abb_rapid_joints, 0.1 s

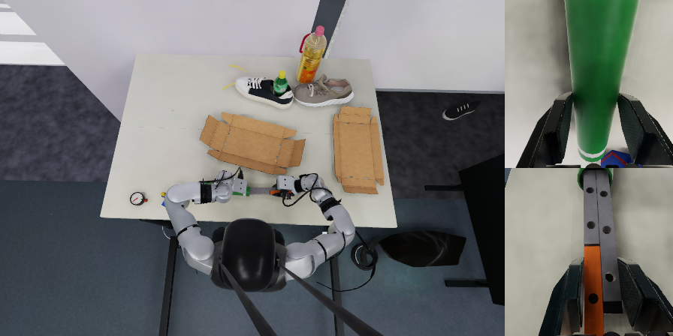R joints -44 -61 54 9 36 1 61, 260 -86 24, -6 76 -65, 100 7 -1, 26. L joints -76 47 -82 -23 5 81 -75, 255 122 28, 7 13 -99, -100 3 -7, 39. Camera 14 4 1000, 33 0 -95, 6 -100 2
T_ROB_R: MoveAbsJ [-44.3,-61.4,53.6,9.3,35.9,1.0,60.9], vmax, fine, tool0;
T_ROB_R: g_MoveTo 26.1;
T_ROB_L: MoveAbsJ [-75.9,47.1,-81.6,-23.4,4.9,81.0,-75.2], vmax, fine, tool0;
T_ROB_L: g_MoveTo 39.5;

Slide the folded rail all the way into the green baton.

T_ROB_R: MoveAbsJ [-41.9,-64.2,53.2,1.9,37.7,5.5,54.6], vmax, fine, tool0;
T_ROB_R: g_MoveTo 0.0;
T_ROB_L: MoveAbsJ [-75.5,47.1,-81.4,-23.5,4.7,80.9,-75.2], vmax, fine, tool0;
T_ROB_L: g_MoveTo 0.0;
